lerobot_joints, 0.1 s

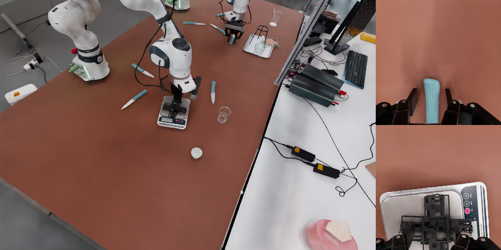R joints 0 22 -3 -126 3 148 -19, 555 -548 66, 0 1 -100, 24 -97 -1, 60. L joints -8 37 -17 -111 21 146 45, 566 276 14, 3 1 -100, -99 -10 -3, 45. Camera 866 -1163 848, -21 55 -81, 88 46 8
{"right_j1.pos": 0.5, "right_j2.pos": 22.0, "right_j3.pos": -2.8, "right_j4.pos": -125.8, "right_j5.pos": 3.3, "right_j6.pos": 147.9, "right_j7.pos": -18.8, "right_grip.pos": 67, "left_j1.pos": -8.1, "left_j2.pos": 37.2, "left_j3.pos": -17.3, "left_j4.pos": -110.6, "left_j5.pos": 21.5, "left_j6.pos": 146.4, "left_j7.pos": 45.0, "left_grip.pos": 50}

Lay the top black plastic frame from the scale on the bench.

{"right_j1.pos": 0.3, "right_j2.pos": 24.6, "right_j3.pos": -2.6, "right_j4.pos": -123.8, "right_j5.pos": 3.3, "right_j6.pos": 148.4, "right_j7.pos": -19.2, "right_grip.pos": 66, "left_j1.pos": -8.8, "left_j2.pos": 37.7, "left_j3.pos": -16.7, "left_j4.pos": -110.3, "left_j5.pos": 21.5, "left_j6.pos": 146.8, "left_j7.pos": 43.3, "left_grip.pos": 51}
